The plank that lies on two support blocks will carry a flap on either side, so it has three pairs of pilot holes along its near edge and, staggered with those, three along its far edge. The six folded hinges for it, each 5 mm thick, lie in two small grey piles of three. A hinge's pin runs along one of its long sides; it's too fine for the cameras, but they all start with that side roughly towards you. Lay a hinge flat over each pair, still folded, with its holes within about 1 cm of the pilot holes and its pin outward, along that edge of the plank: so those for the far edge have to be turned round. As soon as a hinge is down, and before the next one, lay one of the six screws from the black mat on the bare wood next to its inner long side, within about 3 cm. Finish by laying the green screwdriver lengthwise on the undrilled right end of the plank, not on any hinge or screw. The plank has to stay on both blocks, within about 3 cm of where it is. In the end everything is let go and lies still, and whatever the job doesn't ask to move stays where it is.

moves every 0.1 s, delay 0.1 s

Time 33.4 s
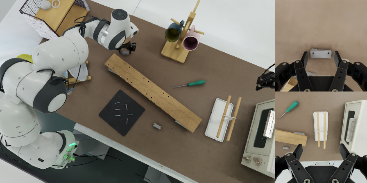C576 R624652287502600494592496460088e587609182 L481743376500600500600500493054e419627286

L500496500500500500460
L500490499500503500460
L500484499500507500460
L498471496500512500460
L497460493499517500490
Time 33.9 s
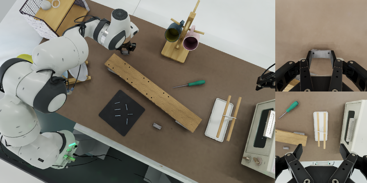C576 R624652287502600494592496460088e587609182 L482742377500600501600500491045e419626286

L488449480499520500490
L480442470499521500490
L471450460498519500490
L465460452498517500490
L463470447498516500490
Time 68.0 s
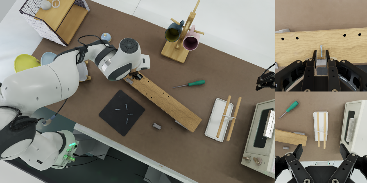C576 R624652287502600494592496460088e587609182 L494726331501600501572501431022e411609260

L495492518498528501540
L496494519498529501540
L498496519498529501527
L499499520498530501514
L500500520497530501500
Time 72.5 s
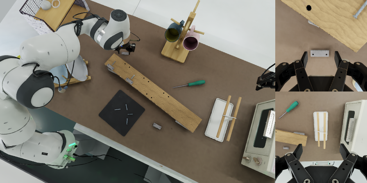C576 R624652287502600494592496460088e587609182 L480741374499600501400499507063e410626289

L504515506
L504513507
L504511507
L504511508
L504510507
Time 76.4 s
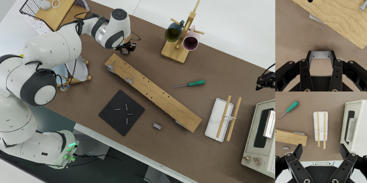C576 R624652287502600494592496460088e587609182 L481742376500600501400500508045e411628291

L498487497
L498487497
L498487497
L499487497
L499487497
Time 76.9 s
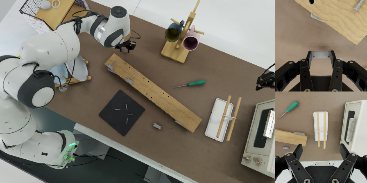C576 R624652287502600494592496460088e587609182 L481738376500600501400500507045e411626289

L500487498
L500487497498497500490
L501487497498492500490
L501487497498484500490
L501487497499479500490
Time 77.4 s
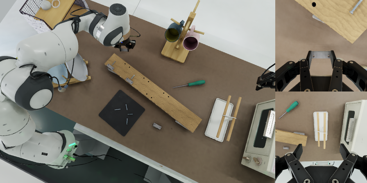C576 R624652287502600494592496460088e587609182 L481734375500600501400500503045e410624288

L501487496499475500490
L501487495499474501490
L501488493499473501490
L501489492499473501490
L501490490499473501490
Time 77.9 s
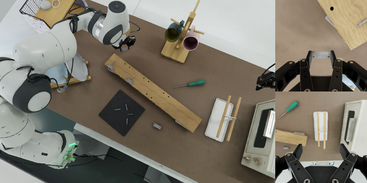C576 R624652287502600494592496460088e587609182 L482729374501600501405501468045e410622285

L500491489499473501490
L500492488499473501490
L500492488499473502490
L500493487499473502490
L500493487499473501490
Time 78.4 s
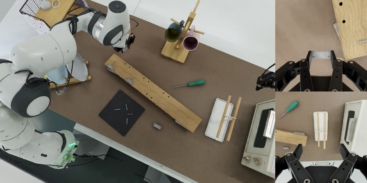C576 R624652287502600494592496460088e587609182 L482727372501600501420501440045e411620283

L500494487499474501490
L500494487499474501490
L500495487499473501490
L500495486499473501490
L500496486499473501490
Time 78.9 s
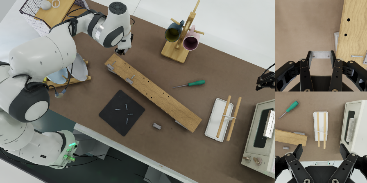C576 R624652287502600494592496460088e587609182 L483725368501600500445501416045e411618279

L501496486499473501490
L501497486499473501490
L501497486500474501490
L501497486500474501490
L502498486500474501490
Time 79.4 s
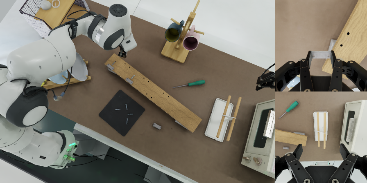C576 R624652287502600494592496460088e587609182 L484723364501600500478500403045e412617276

L502498487500473501490
L503499487500473501490
L503499488500473500490
L503500487500473500490
L503500488500474500490
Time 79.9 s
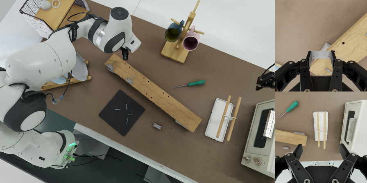C576 R624652287502600494592496460088e587609182 L484723359500600499516499401045e412615273

L502500488501474500490
L503501488501474500490
L503501487501473500490
L503502487500473500490
L503502487500473500490
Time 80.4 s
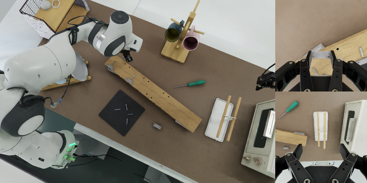C576 R624652287502600494592496460088e587609182 L485723356500600499546499411045e412614270

L503503488500474501490
L503503488501474501490
L504504488501477500490
L504505489501480500490
L503507490500487500490
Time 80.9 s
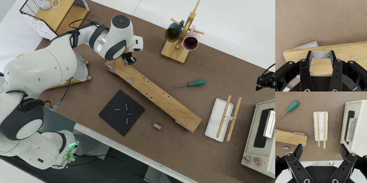C576 R624652287502600494592496460088e587609182 L486724352500600499573499431045e412613268

L502508491500493500490
L502507494
L502507496
L502508497
L503507498
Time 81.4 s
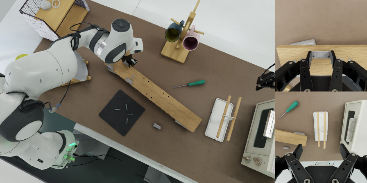C576 R624652287502600494592496460088e587609182 L486726350501600499578499438045e412613268

L503508498
L504509499
L504509499
L504508500
L505506500
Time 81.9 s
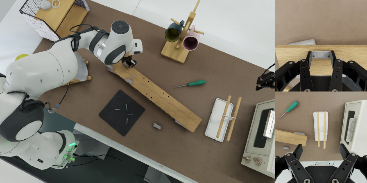C576 R624652287502600494592496460088e587609182 L485728349501600499578499438045e412613268

L505505501
L506504501
L505504501
L504504501
L503504502
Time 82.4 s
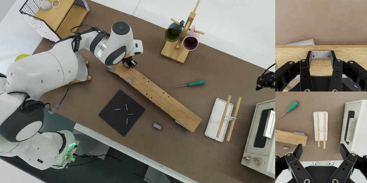C576 R624652287502600494592496460088e587609182 L486729348501600499578499438045e412613268

L502503503
L501502504
L501500504
L501499503
L500498502
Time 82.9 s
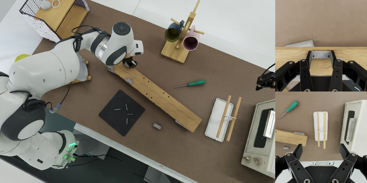C576 R624652287502600494592496460088e587609182 L487730349501600499578499438045e413613269

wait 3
L498500499
L498500499
L498500499
L498500499
hold
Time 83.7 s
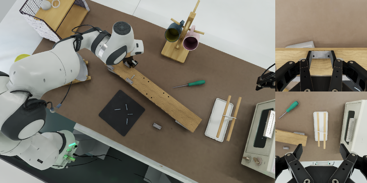C576 R624652287502600494592496460088e587609182 L487730349501600500578499438045e413613269

hold
hold
hold
L500499499500500500517
L500499500500500500517
L500497500500500500517
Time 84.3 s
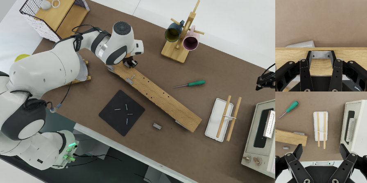C576 R624652287502600494592496460088e587609182 L487730349500600499578499438048e413613269

L500495500500500500514
L499489496500503500500
L498484493500506500500
L495482479500512500460
L492481466501516500460
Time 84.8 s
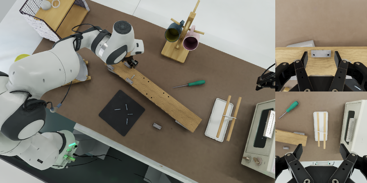C576 R624652287502600494592496460088e587609182 L487728349500600499576500435062e412612267

L488484453501517500460
L483488445501517499476
L481491446501515499493
L481493446501514498500
L482496446501513497500
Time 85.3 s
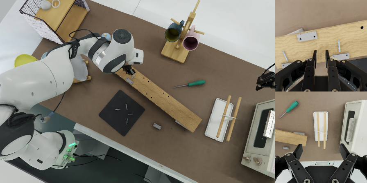C576 R624652287502600494592496460088e587609182 L484724334497600499563501423022e408608258

L484498444500513497500
L487499455500510496500
L488500455500510496500
L488502454500510496500
L487503449500512496500
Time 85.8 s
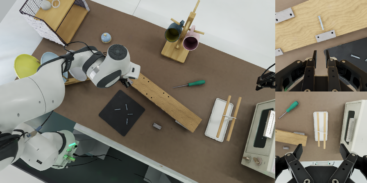C576 R624652287502600494592496460088e587609182 L480725320497600500554501416022e403605248

L489502458500509496500
L488504457500510496500
L487505456500510496500
L486509451500512496500
L489507460501509496500
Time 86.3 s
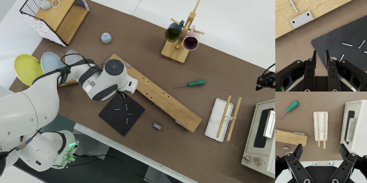C576 R624652287502600494592496460088e587609182 L477728304496600499542500409022e398604239

L488510460501511496500
L487513459501512496500
L488512464500512496500
L489516467500513496500
L490517472500514496500
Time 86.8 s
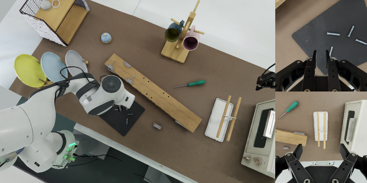C576 R624652287502600494592496460088e587609182 L474733291496600499530500405022e395603234

L492514479500512496500
L494515483500510496500
L495514487500509496500
L497513490500508496500
L498513492500506496500
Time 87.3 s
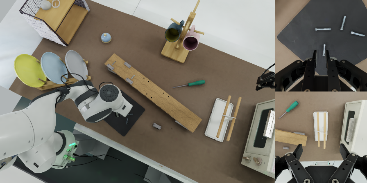C576 R624652287502600494592496460088e587609182 L473738286497600500518501402022e394603233

L499513493500504497500
L500513494499502497500
L500514495499502497500
L501514496499501497500
L501514496499501498500
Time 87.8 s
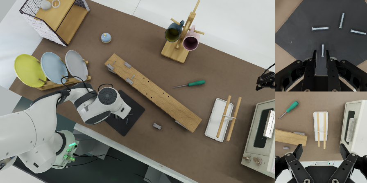C576 R624652287502600494592496460088e587609182 L472741285498600501515501401022e394603233

L501513496
L501510497
L501508498
L501506498
L501505498
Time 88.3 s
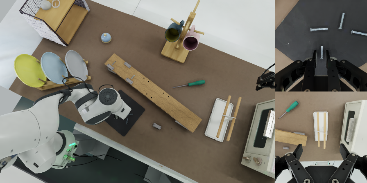C576 R624652287502600494592496460088e587609182 L472743284498600500515501401022e396603235

L501505498
L500505498
L499504499
L499502500
hold
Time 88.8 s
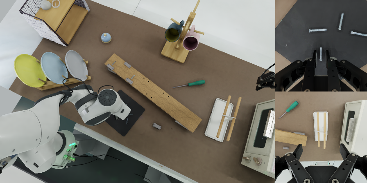C576 R624652287502600494592496460088e587609182 L472744284499600500515500401022e396603235

hold
hold
hold
L499500501500500500478
L499500501500500500478
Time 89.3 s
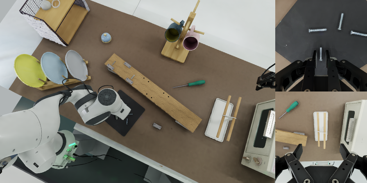C576 R624652287502600494592496460088e587609182 L472744284500600500515500401022e396603235

L499498501500500500479
L499497499500500500494
L500490499500497500500
L500483499500494500500
L501471505500489500500
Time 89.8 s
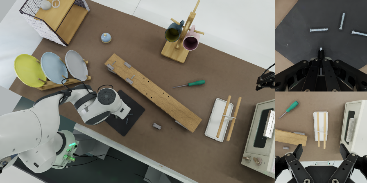C576 R624652287502600494592496460088e587609182 L472744284500600500515500401003e396603235

L502460510500485500498
L504451524501482501498
L504448535501480501498
L505455543501481501498
L504463546501483501498
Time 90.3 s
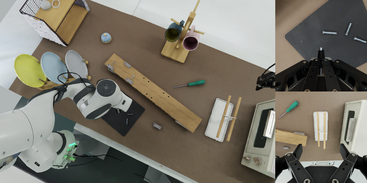C576 R624652287502600494592496460088e587609182 L474734291501600499531499405003e394603233

L503472546501485502498
L504479547500485503498
L506485548500485503498
L508489549499486504498
L509493551499486504498
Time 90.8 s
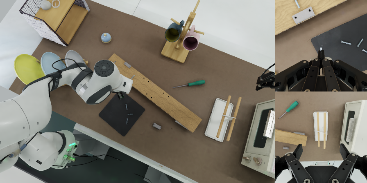C576 R624652287502600494592496460088e587609182 L476725308504600500547498412003e396603236

L509495552499486504498
L509496552500486504498
L508497552500485504498
L507498552500484504498
L505498541500486504498
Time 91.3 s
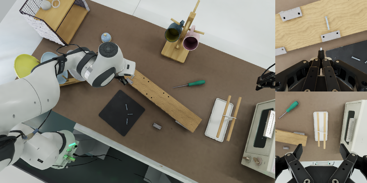C576 R624652287502600494592496460088e587609182 L480724327504600500562497422003e402605249

L505499537500486505498
L504499533500485505498
L503498528500487505498
L502499526500488504498
L500500523500490504498
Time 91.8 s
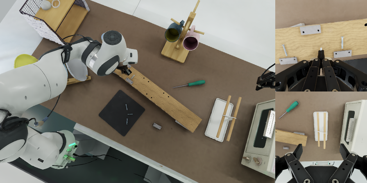C576 R624652287502600494592496460088e587609182 L482725336504600499572497431003e406607257

L499501521501491504498
L498499516501493505498
L498500512501495505498
L498501509501496504498
L497502508501497504498
